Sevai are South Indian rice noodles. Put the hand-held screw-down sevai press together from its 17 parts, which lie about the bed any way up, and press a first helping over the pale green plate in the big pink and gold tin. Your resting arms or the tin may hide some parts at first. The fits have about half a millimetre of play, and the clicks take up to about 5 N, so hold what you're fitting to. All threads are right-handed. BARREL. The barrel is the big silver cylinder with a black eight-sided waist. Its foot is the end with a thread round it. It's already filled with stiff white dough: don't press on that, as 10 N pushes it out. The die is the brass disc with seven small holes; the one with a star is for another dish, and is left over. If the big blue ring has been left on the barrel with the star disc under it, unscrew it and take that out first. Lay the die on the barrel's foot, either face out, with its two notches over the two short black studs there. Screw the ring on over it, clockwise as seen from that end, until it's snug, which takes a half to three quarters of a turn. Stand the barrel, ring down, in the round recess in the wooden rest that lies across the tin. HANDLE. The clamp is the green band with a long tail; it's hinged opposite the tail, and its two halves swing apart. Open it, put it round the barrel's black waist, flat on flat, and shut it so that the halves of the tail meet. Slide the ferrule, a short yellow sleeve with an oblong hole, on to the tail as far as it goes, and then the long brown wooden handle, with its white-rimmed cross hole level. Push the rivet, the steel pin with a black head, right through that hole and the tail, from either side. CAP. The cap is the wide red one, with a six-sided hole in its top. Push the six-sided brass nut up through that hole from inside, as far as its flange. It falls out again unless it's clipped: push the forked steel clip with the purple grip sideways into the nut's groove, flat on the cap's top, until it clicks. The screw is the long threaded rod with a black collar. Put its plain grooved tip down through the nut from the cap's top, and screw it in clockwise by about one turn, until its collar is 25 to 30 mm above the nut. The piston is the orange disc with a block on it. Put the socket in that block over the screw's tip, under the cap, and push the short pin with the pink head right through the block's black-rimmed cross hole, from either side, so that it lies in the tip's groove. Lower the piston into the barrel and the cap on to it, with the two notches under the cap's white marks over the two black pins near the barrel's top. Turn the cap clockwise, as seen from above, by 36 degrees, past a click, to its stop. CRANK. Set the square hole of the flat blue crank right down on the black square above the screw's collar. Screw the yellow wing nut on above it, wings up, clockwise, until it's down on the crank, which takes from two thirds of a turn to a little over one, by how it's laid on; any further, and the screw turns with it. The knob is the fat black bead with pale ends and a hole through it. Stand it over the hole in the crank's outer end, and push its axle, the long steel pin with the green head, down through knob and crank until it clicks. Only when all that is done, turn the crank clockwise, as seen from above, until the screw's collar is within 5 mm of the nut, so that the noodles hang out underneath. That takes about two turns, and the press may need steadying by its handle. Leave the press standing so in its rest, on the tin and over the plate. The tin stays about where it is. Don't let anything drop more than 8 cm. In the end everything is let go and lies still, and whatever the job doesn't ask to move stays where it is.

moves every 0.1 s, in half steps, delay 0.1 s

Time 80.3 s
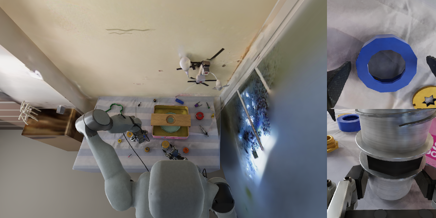C564 R496815319436534568573500568056e588762192 L447819333500600500412500452093e413663309

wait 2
L502500500500502500464
L500500500500502500464
L500500500500500500473
L500500498500500500488
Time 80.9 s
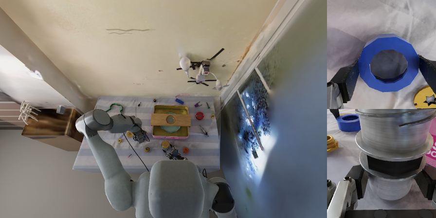C564 R496815319436534568573500568056e588762192 L447819334500600500412500453071e413663309

L500500498500500500488
L500500500500500500488
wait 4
L500482500
L500464500
L511438491504498500490
L519424479508496501490
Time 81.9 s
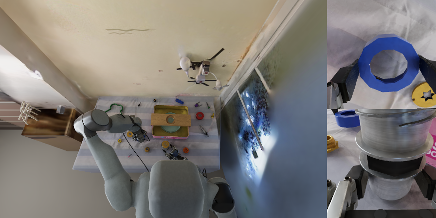C564 R496815319436534568573500568056e588762192 L448813333500600501412500452071e413658306

L541412457514496499490
L556408440518494499490
L579424419518494499490
L590440414520494501490
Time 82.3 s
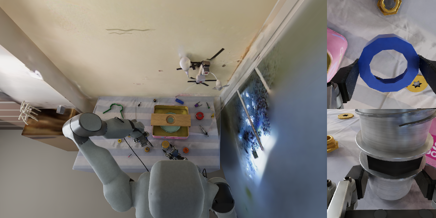C564 R496815319436534568573500568056e588762192 L458796324498599514416506447071e413647299

L609456433506500500490
L625464460490508497490
L632472499484510497490
L633478513480510497490
